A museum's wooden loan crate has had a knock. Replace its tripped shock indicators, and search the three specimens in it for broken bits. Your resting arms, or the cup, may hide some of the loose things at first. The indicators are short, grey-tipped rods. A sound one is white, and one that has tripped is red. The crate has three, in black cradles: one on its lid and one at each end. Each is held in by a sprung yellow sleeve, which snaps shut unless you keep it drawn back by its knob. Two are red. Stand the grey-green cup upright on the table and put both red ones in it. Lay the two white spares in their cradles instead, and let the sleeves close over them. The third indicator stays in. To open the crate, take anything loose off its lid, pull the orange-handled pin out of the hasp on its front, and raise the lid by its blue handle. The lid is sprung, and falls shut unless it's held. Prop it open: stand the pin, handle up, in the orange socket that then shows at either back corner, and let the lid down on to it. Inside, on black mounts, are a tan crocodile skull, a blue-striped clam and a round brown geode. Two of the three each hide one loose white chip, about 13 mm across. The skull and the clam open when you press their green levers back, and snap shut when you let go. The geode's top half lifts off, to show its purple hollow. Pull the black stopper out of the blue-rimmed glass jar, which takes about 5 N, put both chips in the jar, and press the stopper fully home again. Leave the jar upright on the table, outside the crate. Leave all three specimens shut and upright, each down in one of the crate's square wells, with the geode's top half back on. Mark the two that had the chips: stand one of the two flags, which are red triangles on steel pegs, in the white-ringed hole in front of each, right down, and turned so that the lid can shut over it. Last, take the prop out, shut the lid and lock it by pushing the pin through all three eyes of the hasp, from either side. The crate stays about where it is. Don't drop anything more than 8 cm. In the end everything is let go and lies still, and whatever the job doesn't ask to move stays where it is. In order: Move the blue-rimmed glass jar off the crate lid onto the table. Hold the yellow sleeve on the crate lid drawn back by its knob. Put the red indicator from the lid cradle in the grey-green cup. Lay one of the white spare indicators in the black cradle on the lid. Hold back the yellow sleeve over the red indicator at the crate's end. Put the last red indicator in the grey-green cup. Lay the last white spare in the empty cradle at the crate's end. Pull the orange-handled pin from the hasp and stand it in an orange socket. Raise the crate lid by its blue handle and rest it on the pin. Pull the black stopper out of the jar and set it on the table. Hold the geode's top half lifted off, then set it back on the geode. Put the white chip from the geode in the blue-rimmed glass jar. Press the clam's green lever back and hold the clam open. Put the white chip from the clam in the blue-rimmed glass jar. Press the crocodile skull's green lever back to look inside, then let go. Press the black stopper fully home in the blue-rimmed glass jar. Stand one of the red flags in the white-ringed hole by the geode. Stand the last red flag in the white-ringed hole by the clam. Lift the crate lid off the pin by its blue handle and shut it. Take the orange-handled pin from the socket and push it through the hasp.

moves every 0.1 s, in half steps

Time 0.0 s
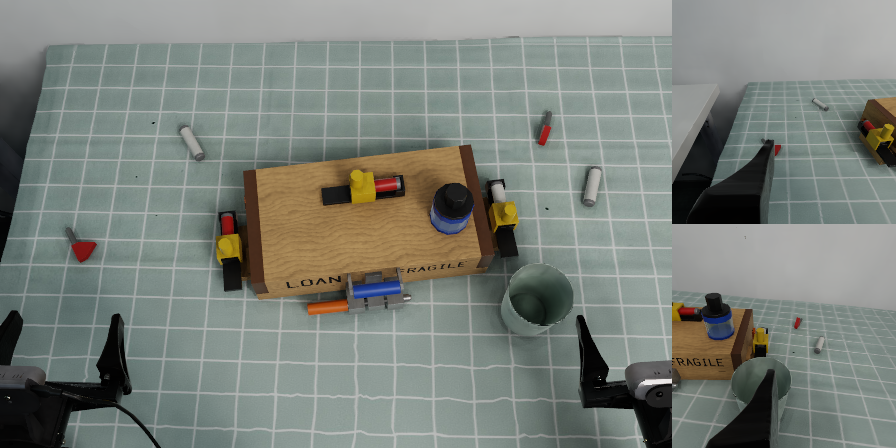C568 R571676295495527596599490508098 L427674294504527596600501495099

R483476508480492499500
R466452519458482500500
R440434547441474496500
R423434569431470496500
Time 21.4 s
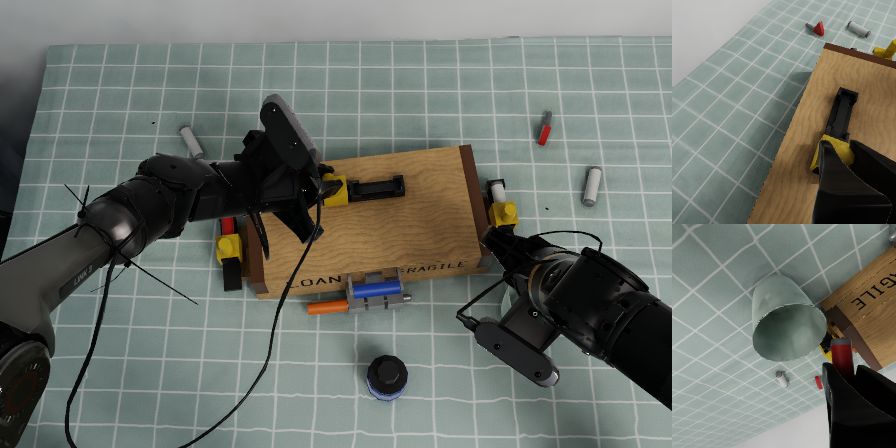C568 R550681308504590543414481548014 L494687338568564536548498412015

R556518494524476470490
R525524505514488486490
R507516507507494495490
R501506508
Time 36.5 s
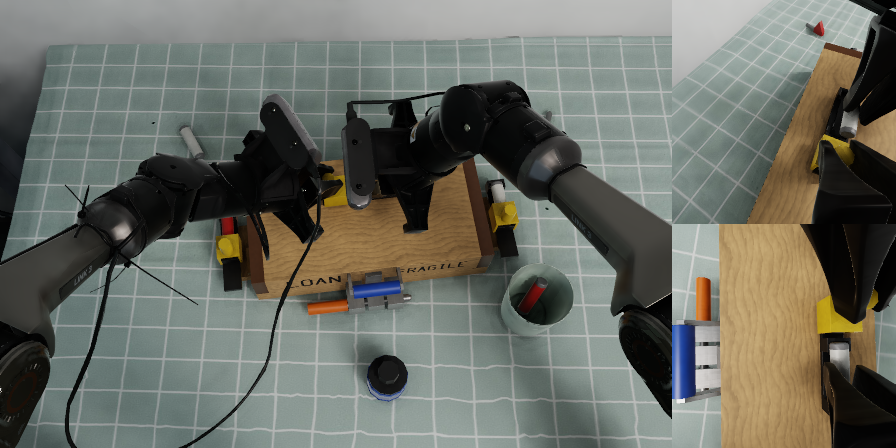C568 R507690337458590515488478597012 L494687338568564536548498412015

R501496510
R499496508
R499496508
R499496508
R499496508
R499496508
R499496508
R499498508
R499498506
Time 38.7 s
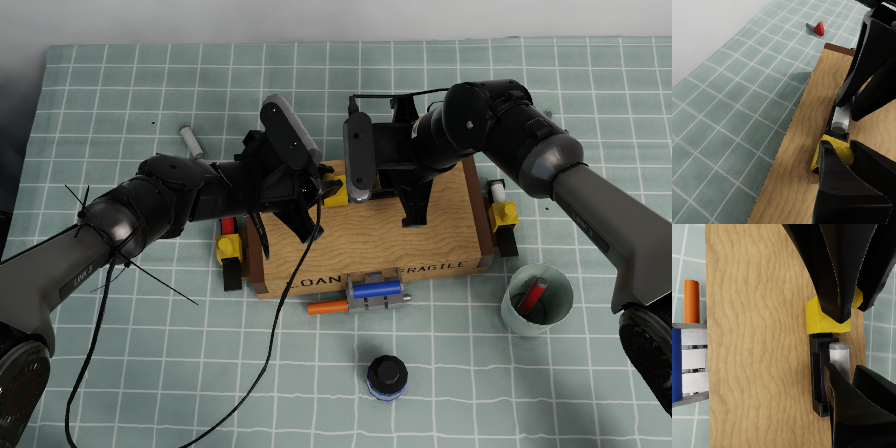C568 R507689339457589518490476597012 L494687338568564536548498412015

R501520496
R501520494
R501516494
R503516494
R503516492
R503514490
R503514492
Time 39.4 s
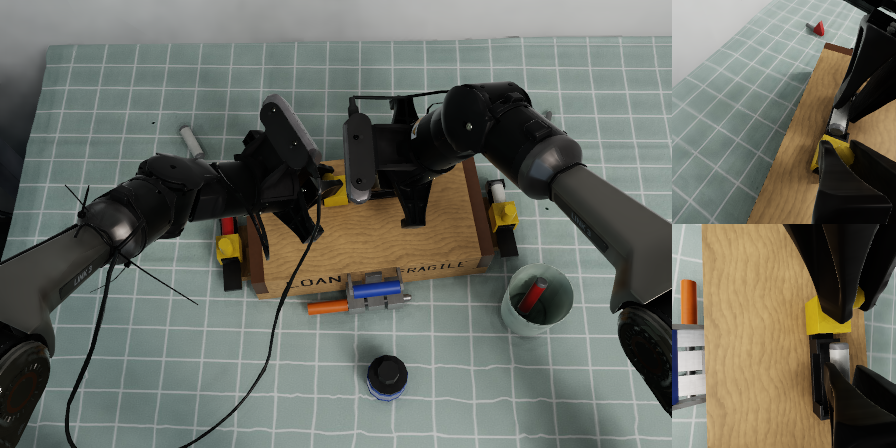C568 R507690339457588518491476597012 L494687338568564536548498412015

R503514492
R505514491
R503514492
R503514492
R503516492
R505514491
R505514491
R503514492
R503516492
R505516491
R505514491
R503514492
R501508496498500498490
R500500500500500500490
R501492496
R503484494498498498490
R503480492
R505478489
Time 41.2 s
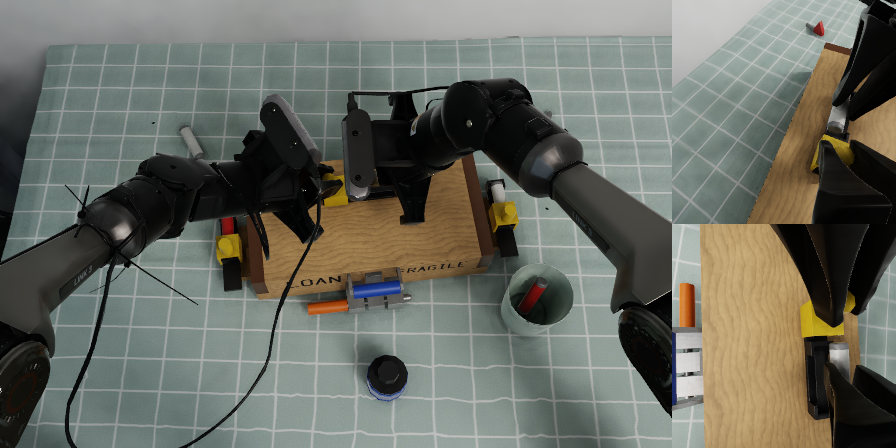C568 R506688340456588519491475596012 L494687338568564536548498412015

R506484487
R507490489
R507494491
R507496493
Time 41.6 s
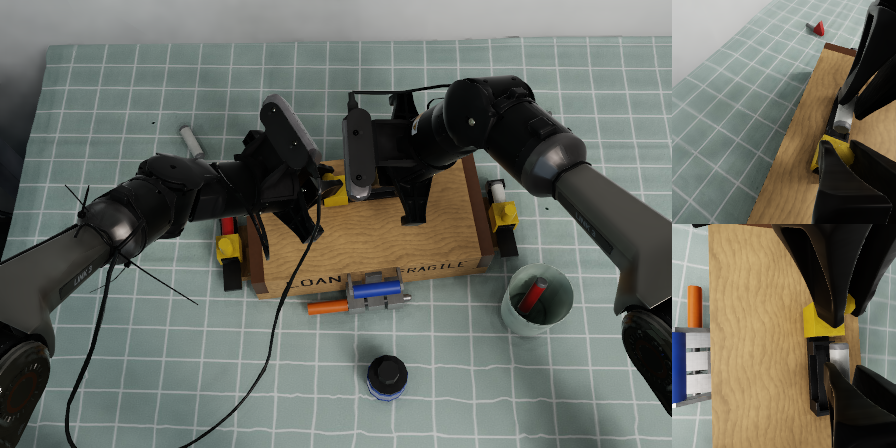C568 R506687339456588518490476597012 L494687338568564536548498412015

R505496493
R505496493
R507496493
R505496493
R505496493
R507496493
R505496493
R505496493
R505496493
R505496493
R507496493
R505496495
R503498495
R501498496
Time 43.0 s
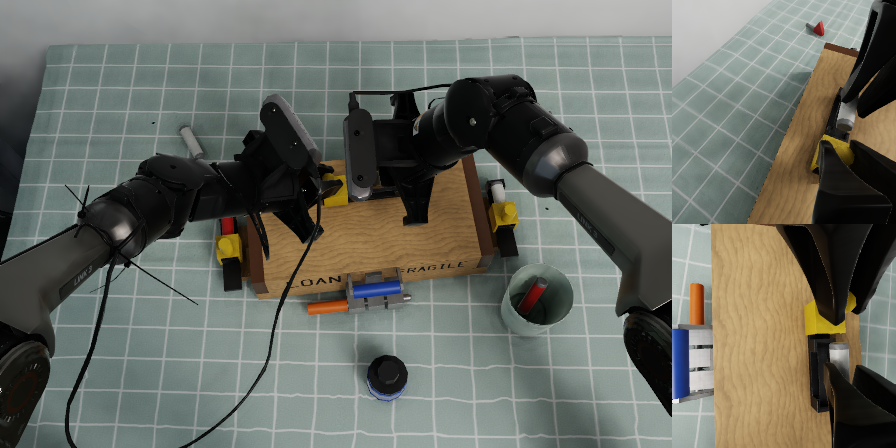C568 R507687339457589517490476597012 L494687338568564536548498412015

hold
hold
hold
hold
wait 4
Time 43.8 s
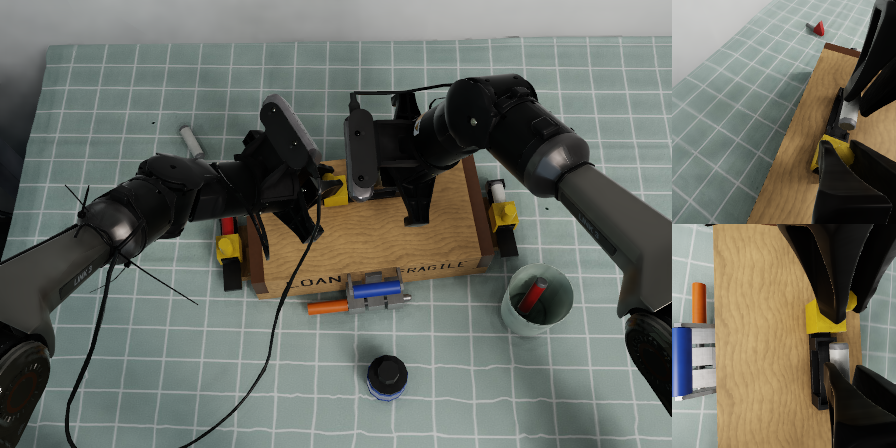C568 R507687338457589517490476597012 L494687338568564536548498412015

hold
R500508498498500500490
R500516498
R500518498498498502490
R500520498
R498516500
R496512503
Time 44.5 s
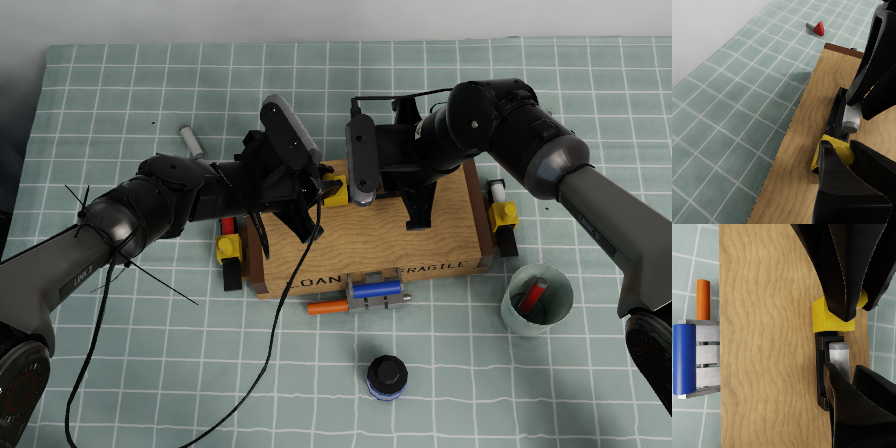C568 R507688337457589516489477597012 L494687338568564536548498412015

R497508505
R497506506
R497506506
R497506506
R497506506
R497506505
R497506505
R497504505
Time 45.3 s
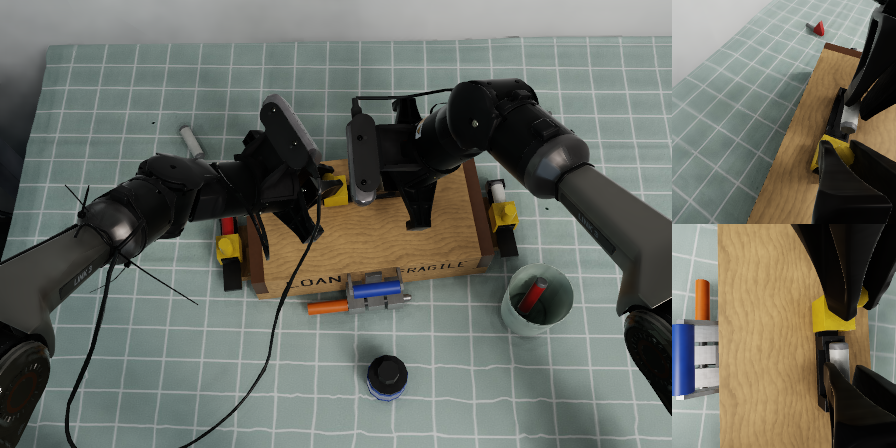C568 R508688337457589516489478597012 L494687338568564536548498412015

R497502505
R497502505
R497502505
R497502505
R497502505
R498500502
R498500502
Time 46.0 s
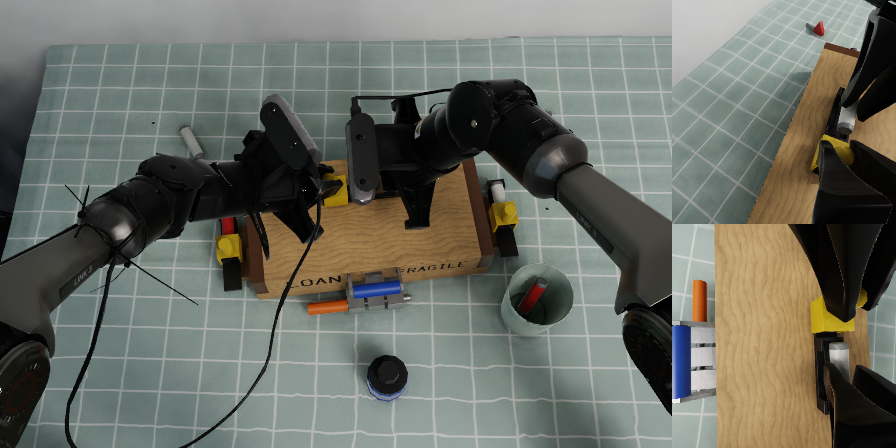C568 R507689338456589516489477597012 L494687338568564536548498412015

R500506502502502502490
R500510502
R500516500
R502518498
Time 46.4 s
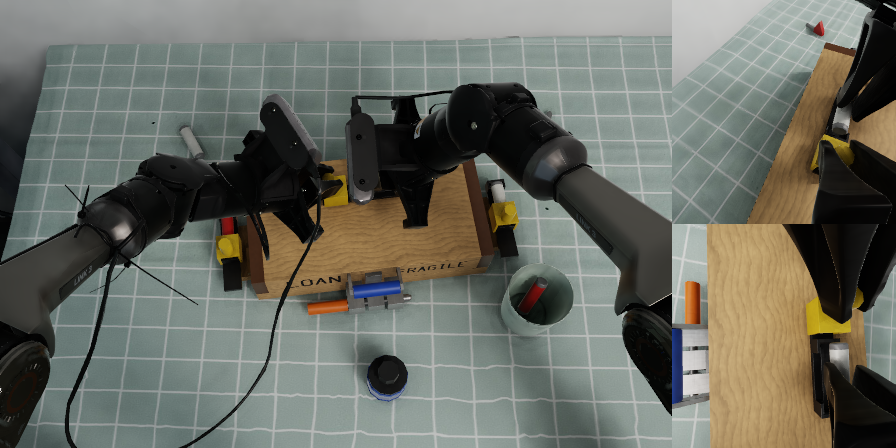C568 R507690339455588518490475596011 L494687338568564536548498412015

R501518496
R503516494
R503514494
R503514494
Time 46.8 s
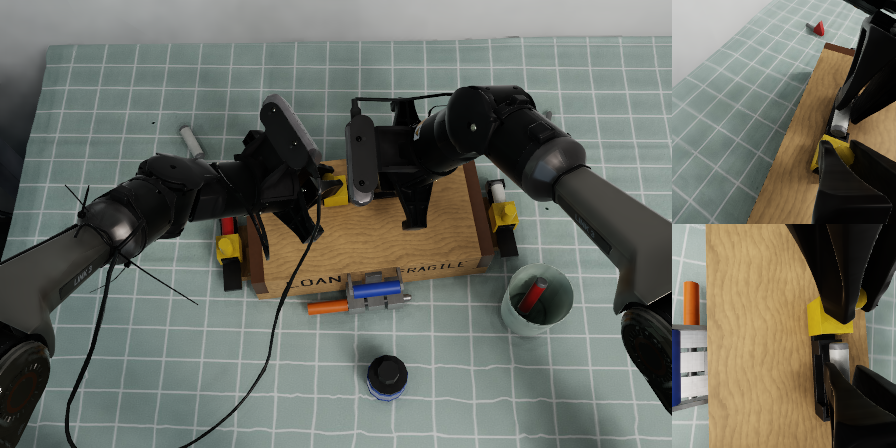C568 R507690339455587518491475596011 L494687338568564536548498412015

R503512495
R503510495
R503508495
R503508495
R503508495
R503508495
R503508495
R503508495
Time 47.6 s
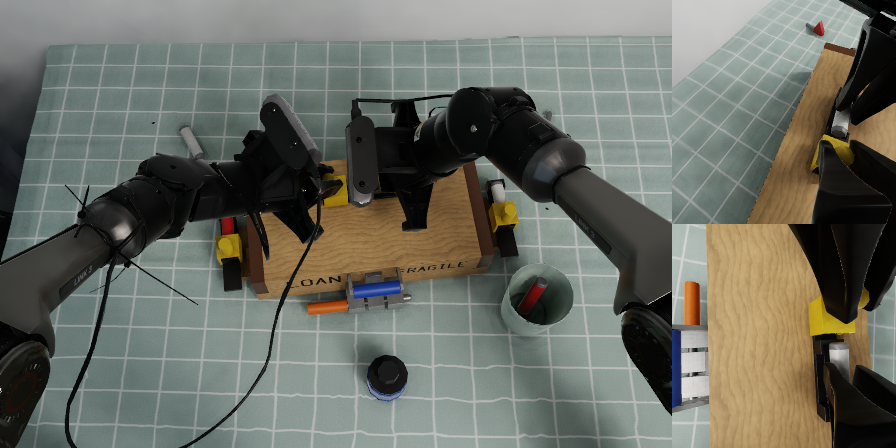C568 R507690339455587518491476597011 L494687338568564536548498412015

R503508495
R503506495
R502506498
hold
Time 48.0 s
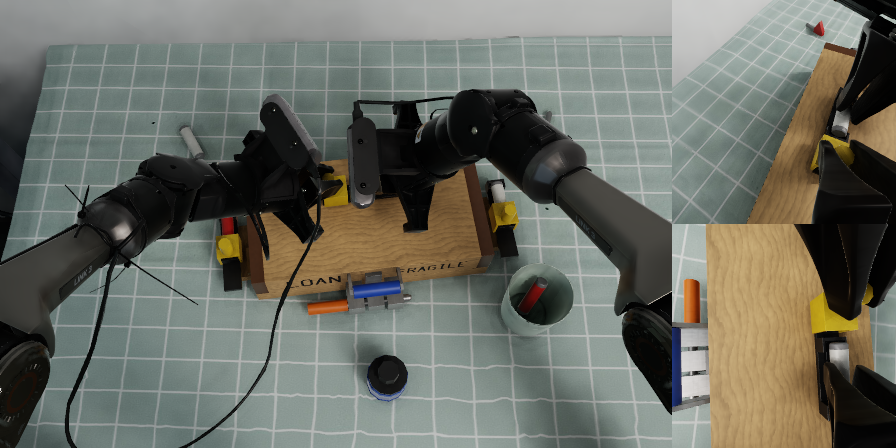C568 R507691338455588518491476597011 L494687338568564536548498412015

hold
R502502498498498498514
R502502498498498498512
R502502498498498498508
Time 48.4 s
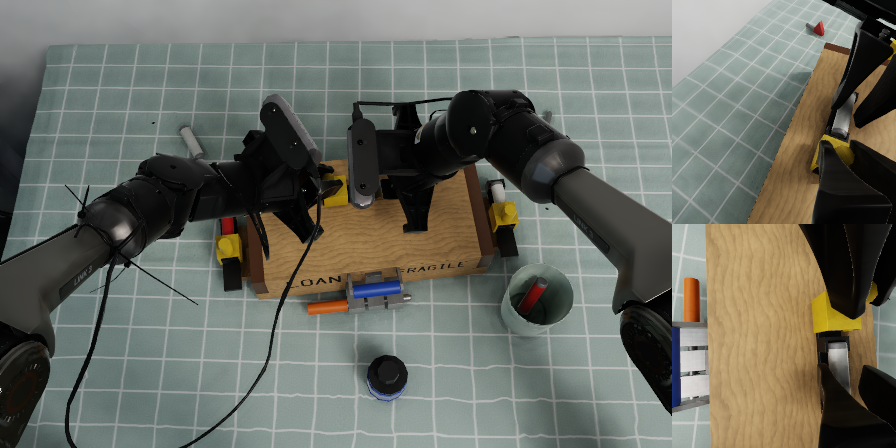C568 R507692338456588517491477597022 L494687338568564536548498412015

hold
R500494498
R500494498
R500494500
R500494500
R500472500
R500452500500502502500
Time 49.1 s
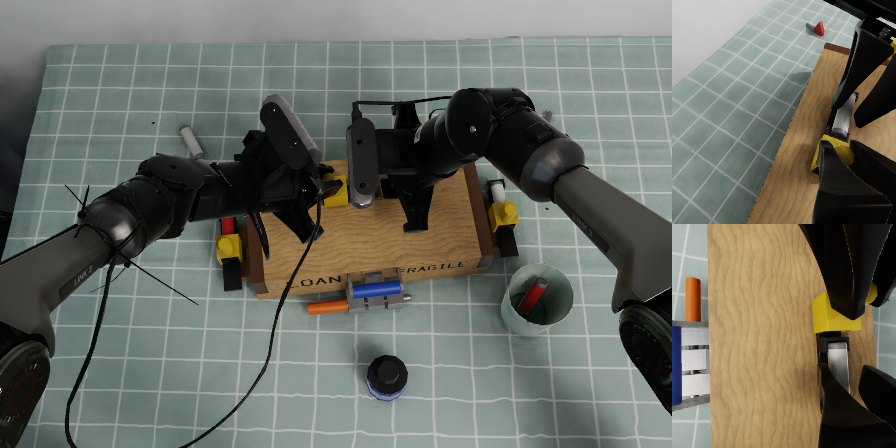C568 R507691338456588517490477597022 L494687338568564536548498412015

R508434483
R519422465
R534428441
R545442419
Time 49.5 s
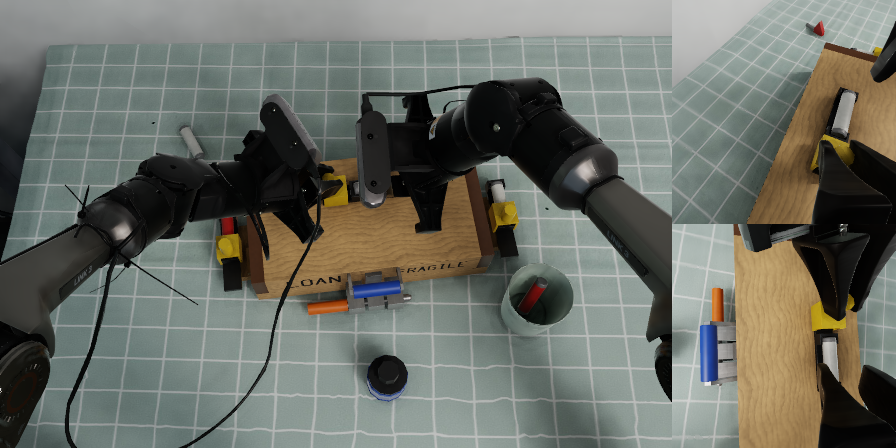C568 R510680332455587518491476596022 L494687338568564536548498412015

R544464425 L508500501
R536476440 L516500502
R522486467 L525498503
R510492484 L533498504
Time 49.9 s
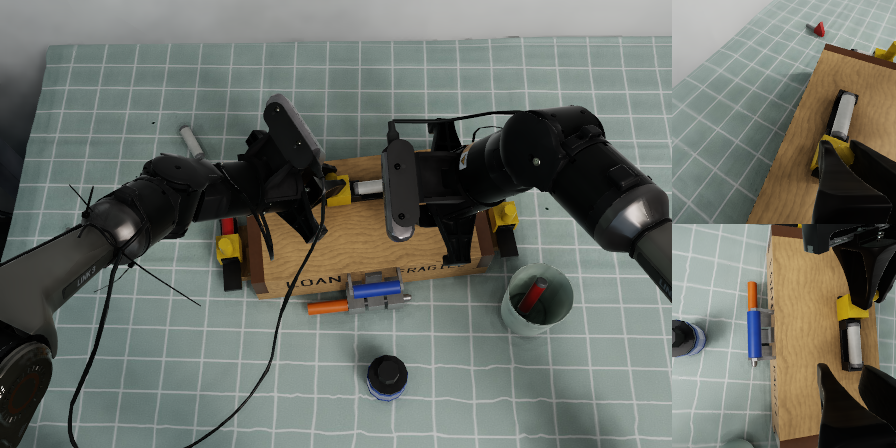C568 R515676323455588517490476597022 L496687338568564536549498413015

R505498495500502498500 L537498505
R504502497500500498500 L537498505
R503500495 L531498506
R501500496 L527498504
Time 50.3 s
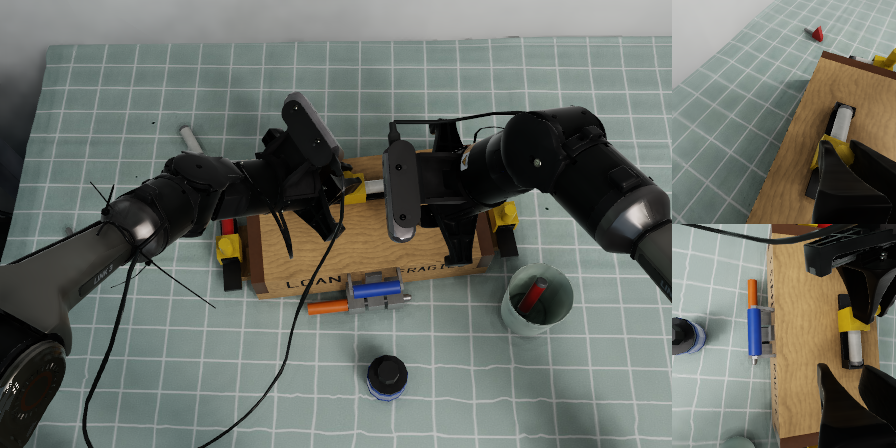C568 R515676324456588517490476597022 L500687339567564537549498413015

R501500496 L519498503
R501500496 L514498502
R501500496 L510500503
R501500496 L510498503
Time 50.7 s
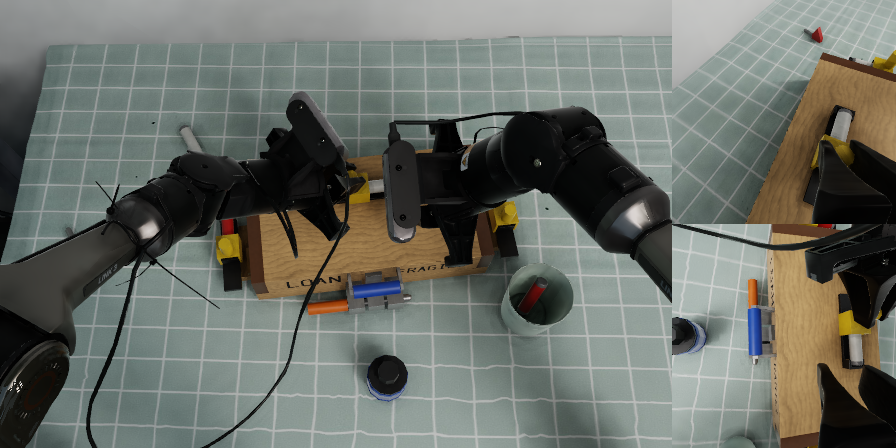C568 R516676323456588517490476597022 L501687339567564537549498413015

L510498501
L510498501
L510500501
L510500501
L510500501
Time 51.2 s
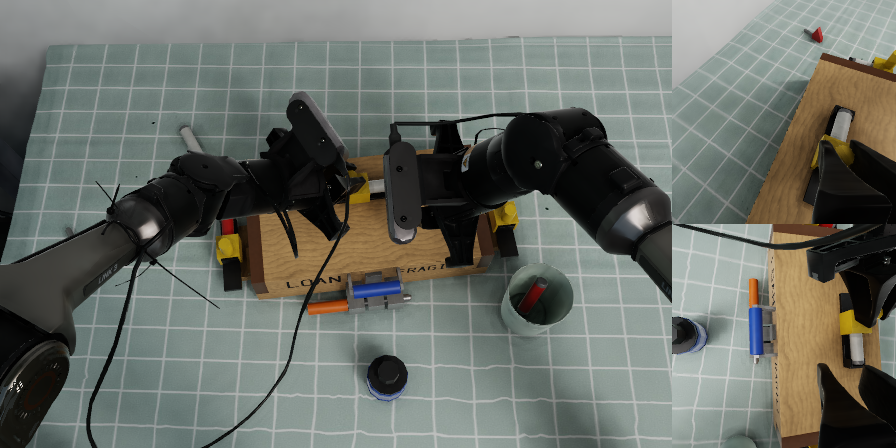C568 R516676323456588517490476597022 L501687339567564537549498413015

L510498501
L510498501
L508498501
L506500503
L506500503
L504500501
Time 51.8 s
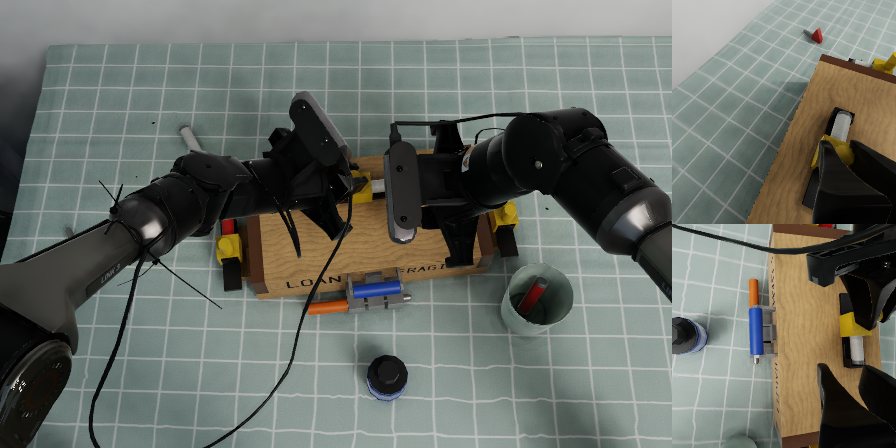C568 R516676323456588517490476597022 L502687339567564537549498413015

L504500501
L504500501
hold
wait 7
L500500500500502500514
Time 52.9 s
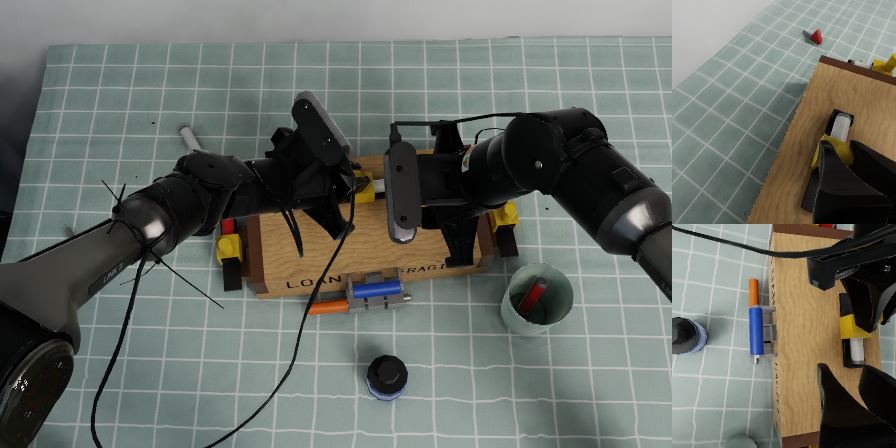C568 R516676323456588517490476597022 L502687339568564537549498413016

L500500500500500500512
L500500500500500500509
hold
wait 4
L486480490
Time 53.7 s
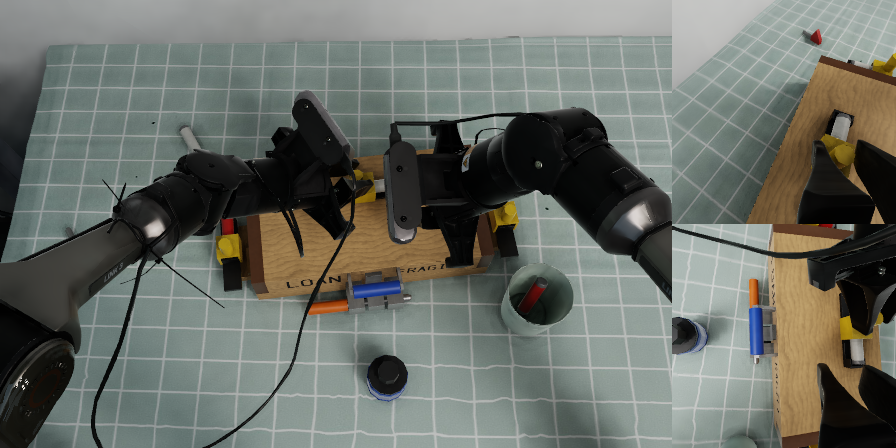C568 R516676323456588517490476597022 L502687339567564536549498413026

L473462482
L461432483502498498500
L456414486
R498510498497520492505 L441404508499492496500
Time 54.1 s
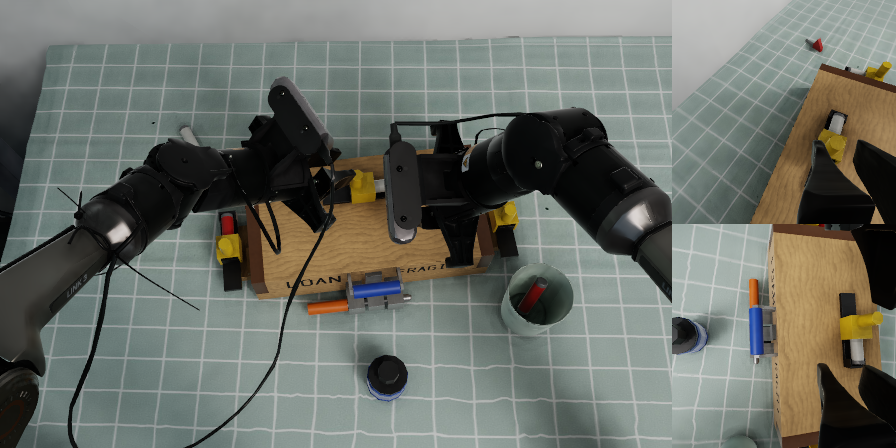C568 R516676323456588517491477597023 L496677339567563538550499413026

R496520499496542484505 L428396532499484494500
R487520506502568486500 L413396544499476496500
R480514517511586490500 L407400543500474498500
R455494522524590511500 L421422529498478500500
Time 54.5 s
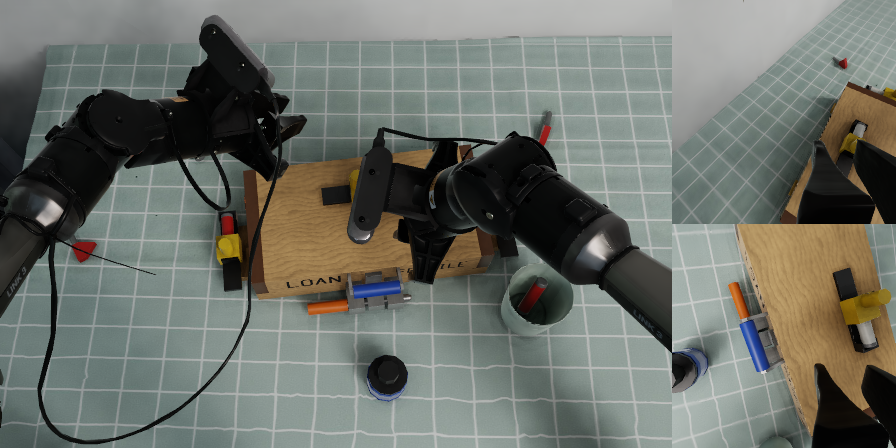C568 R514680322474592530525476594027 L483662347563562547561499421026

R433476524532588528500 L438442519498482502500
R394460511533574550500 L466466505498490502500
R368450496531562566500 L486480498
R350464482524546569500 L495492495
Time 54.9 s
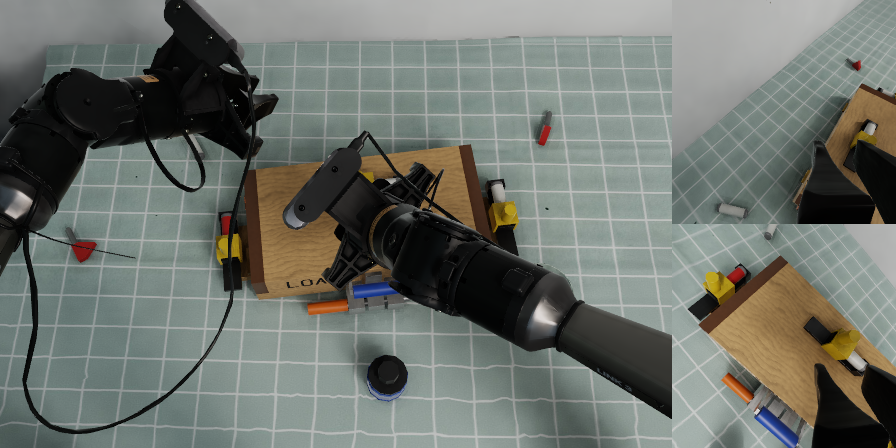C568 R498675323473577557567472569027 L477657349559564549565498424026

R343486471513532567500 L497500496498498498500
R346520467502518554500 L497500496
R350540464494508545500 L497498496
R371554472493502533500 L499498496
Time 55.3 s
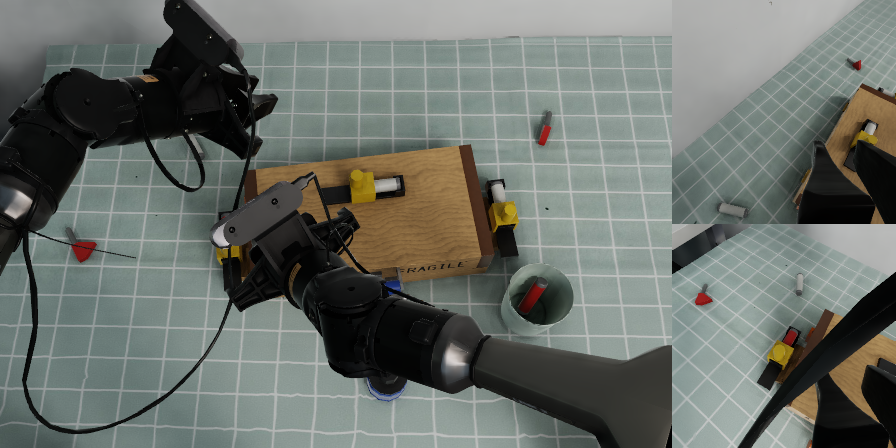C568 R475679318461567564581491558027 L477657349559564549565498424026

R392560477491498525500 L499498496
R431548497494498515500 L499498496
R461534513497500508500 L499498496
R480516515 L499498496
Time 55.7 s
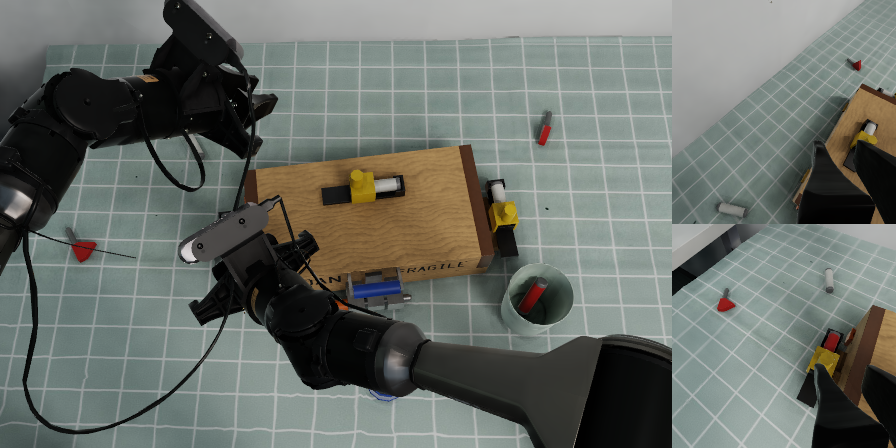C568 R465687317457566562582499558027 L477657349559564549565498424026

R485504510 L499498496
R489500506 L499498496
R490500503 L499498496
R492500501 L499498496
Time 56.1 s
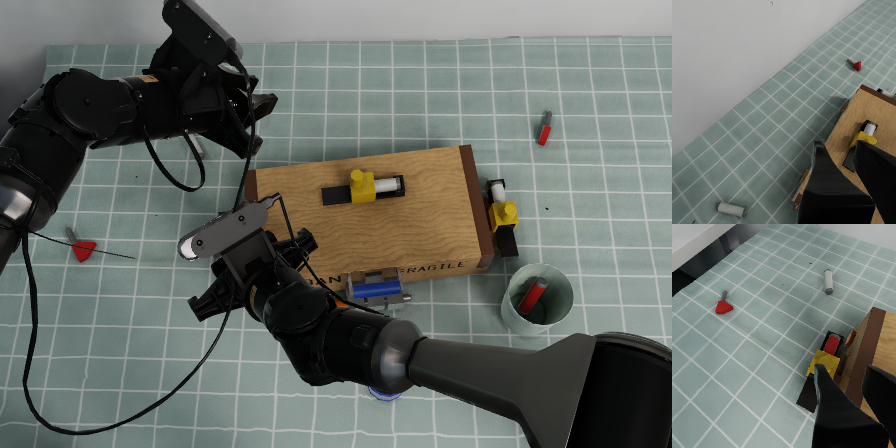C568 R465687318457565562582500557027 L477657349559564549566498425026

R492500501
R492502501
R492502501
R492502501
R492502501
R492502501
R492502499
R492502501
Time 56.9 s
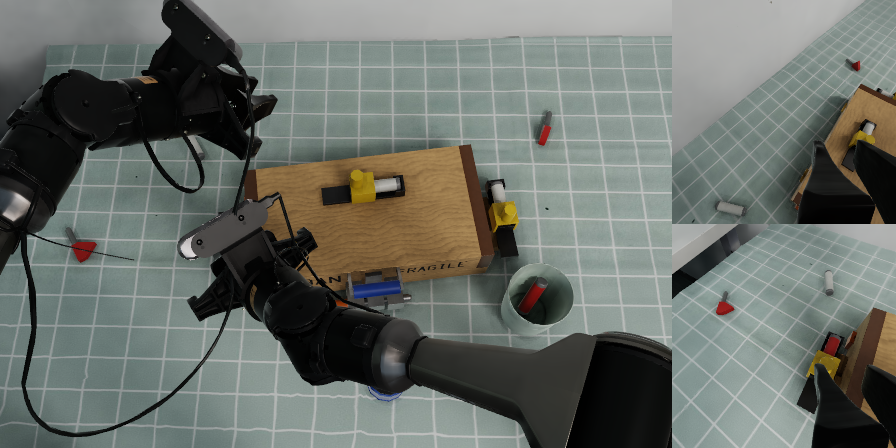C568 R465687318456565562582500557027 L477657348559564549566497424026

R494502501
R494502501
R494502501
R494502501
R489518506502498500500
R482532513
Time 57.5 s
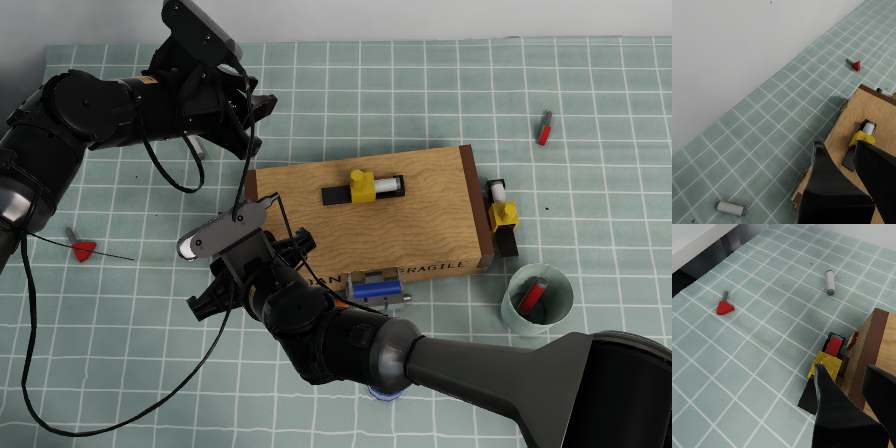C568 R464688319456565562582499558027 L477657348559564549566497424026

R480542517502496500500
R482542519
R484532518
R484526516
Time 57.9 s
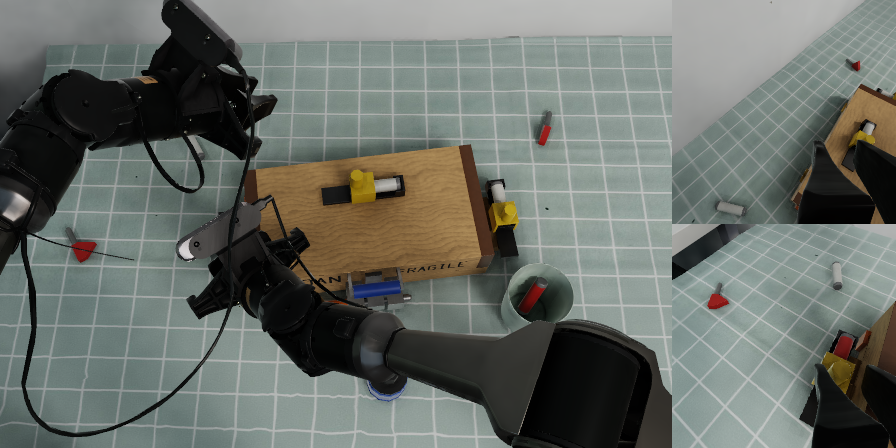C568 R462695321456565562581499559027 L477657348559564549566497424026

R486518512
R489512510
R493506505
R495502505
